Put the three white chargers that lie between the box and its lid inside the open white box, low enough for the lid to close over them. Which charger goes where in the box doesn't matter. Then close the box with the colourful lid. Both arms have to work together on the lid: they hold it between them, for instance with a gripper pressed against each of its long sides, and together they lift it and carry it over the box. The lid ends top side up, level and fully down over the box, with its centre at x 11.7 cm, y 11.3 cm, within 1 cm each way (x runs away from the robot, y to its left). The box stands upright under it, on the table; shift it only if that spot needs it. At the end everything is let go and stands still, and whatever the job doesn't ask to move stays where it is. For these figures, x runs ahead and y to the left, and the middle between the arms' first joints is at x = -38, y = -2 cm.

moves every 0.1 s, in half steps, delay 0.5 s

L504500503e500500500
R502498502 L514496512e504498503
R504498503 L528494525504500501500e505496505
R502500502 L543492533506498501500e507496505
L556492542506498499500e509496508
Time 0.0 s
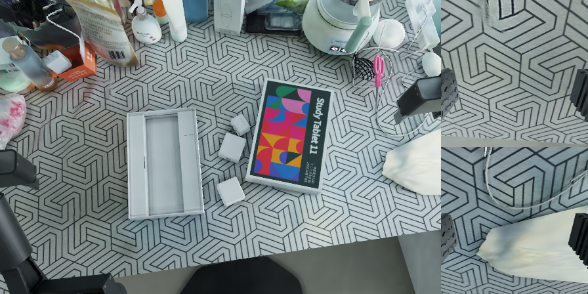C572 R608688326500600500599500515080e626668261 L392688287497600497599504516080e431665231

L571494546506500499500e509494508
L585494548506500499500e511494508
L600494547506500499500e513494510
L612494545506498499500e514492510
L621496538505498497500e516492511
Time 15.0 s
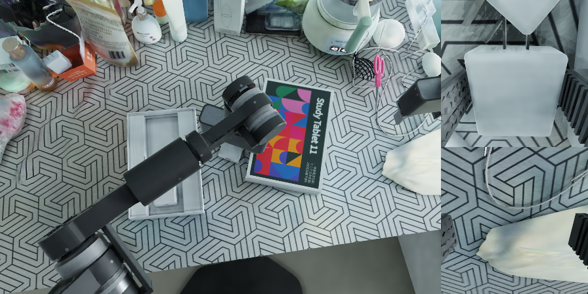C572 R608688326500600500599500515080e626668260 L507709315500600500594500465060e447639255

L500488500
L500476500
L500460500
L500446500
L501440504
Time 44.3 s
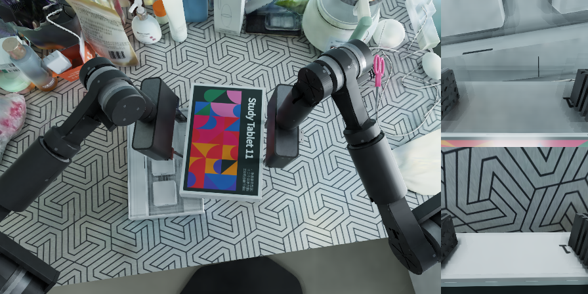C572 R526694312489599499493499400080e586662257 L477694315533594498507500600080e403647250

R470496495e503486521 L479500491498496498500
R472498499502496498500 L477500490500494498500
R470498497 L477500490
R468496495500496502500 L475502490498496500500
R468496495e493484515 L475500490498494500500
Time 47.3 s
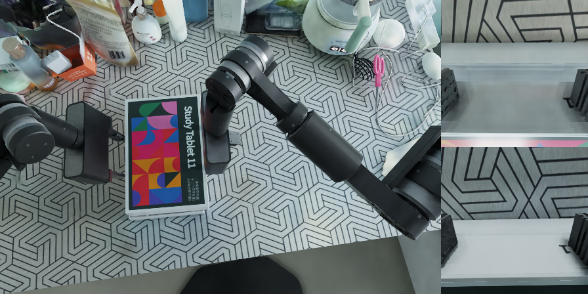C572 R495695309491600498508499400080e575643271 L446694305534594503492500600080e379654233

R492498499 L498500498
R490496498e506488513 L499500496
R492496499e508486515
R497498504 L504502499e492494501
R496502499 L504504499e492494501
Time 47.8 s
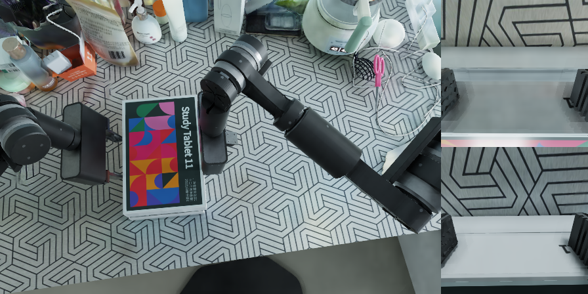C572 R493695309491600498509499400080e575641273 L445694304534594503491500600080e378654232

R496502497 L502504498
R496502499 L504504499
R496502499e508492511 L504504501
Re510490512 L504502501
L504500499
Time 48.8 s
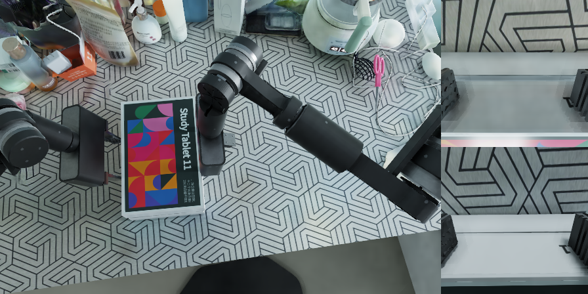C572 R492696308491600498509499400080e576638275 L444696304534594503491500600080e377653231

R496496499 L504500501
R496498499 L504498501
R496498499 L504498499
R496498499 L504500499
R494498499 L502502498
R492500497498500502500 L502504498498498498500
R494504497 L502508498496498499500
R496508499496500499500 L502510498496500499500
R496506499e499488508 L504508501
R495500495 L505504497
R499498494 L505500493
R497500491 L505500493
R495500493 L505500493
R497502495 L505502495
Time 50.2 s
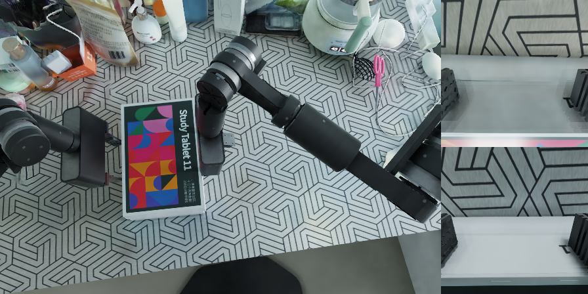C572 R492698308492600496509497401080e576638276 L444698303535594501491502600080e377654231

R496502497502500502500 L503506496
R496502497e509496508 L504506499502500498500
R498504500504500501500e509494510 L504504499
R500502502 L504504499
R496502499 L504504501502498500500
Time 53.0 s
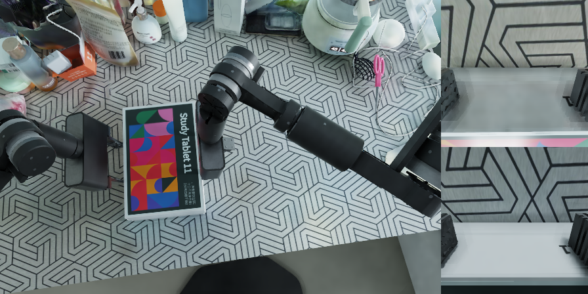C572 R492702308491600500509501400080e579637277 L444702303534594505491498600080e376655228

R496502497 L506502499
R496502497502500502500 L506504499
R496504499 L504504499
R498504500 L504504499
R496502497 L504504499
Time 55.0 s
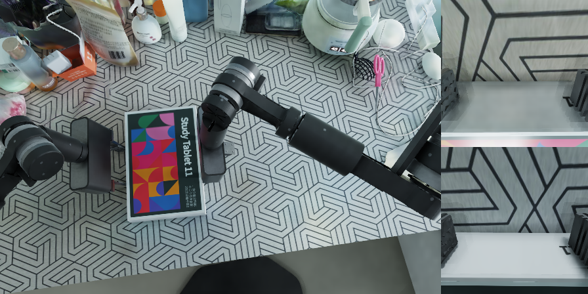C572 R492707308490599500510502401080e580639277 L444707303533594505490498600080e375655228

L506498499
L504498501
L504498501
L504500499
R502500500 L500500498
R506500501 L496498499
R510498500 L490498500
R516498501 L484500499
R520488503 L482488497
R520478503 L482476497
R524452502 L474452498
R528430503 L468430497
R531422507 L466420498
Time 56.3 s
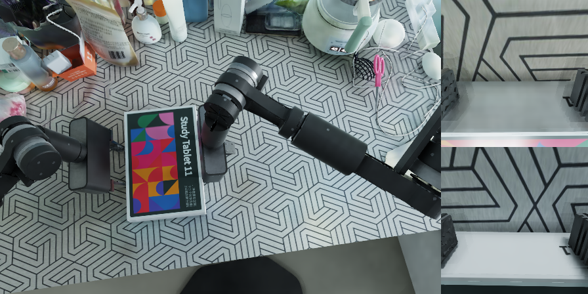C572 R493705308487599501510502401080e583639278 L443706302534594505490499600080e373654227

R534420506e522496512 L464418498
R521454506e512504502 L477454502
R503488505 L491488505
hold
hold
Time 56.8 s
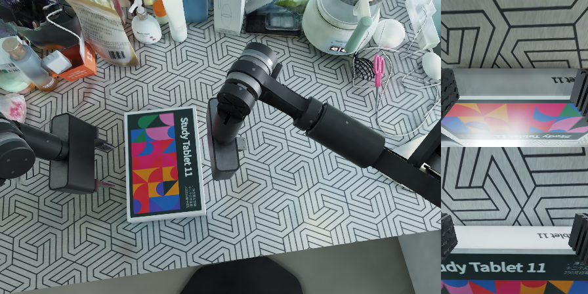C572 R500690307488599500510501401080e587639281 L436691300535594504491500600080e369650228

hold
hold
hold
hold
hold
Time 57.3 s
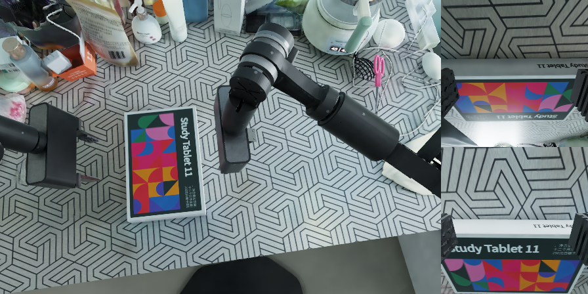C572 R502686308487599501510502401080e589638282 L434686301535594505490498600080e366647229

hold
hold
hold
hold
hold
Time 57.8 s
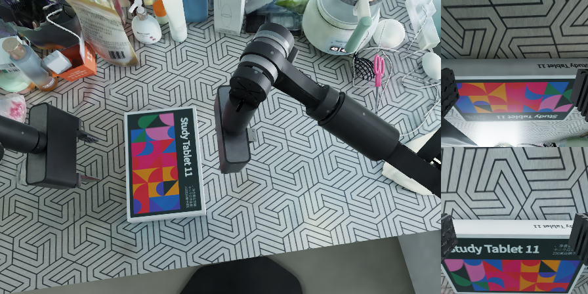C572 R502686308487599501510502401080e589638282 L434686301535594505490498600080e366647229

hold
hold
hold
hold
hold
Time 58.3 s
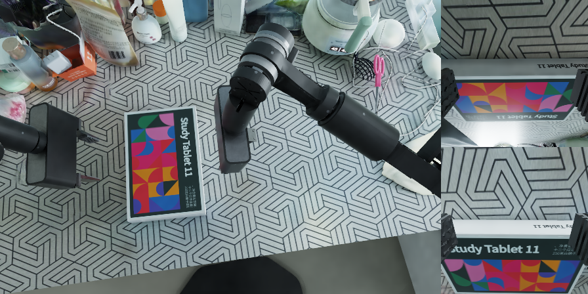C572 R502686308487599501510502401080e589638282 L434686301535594505490498600080e366647229

done
